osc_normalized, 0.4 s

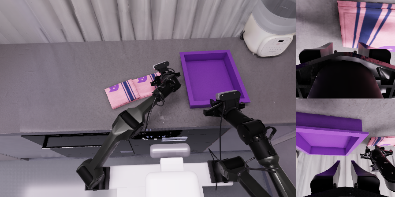R 250 -253 168, 80 12 -59, -16 99 -1, 21. L 487 -55 40, 68 11 -72, -27 96 -11, 49. Camera -86 43 817, 50 -1 -87, -5 -100 -2

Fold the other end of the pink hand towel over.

[-0.004, 0.001, -0.005, -0.001, -0.004, -0.001, 0.53, 0.000, -0.002, -0.005, 0.000, 0.000, 0.000, -0.17]
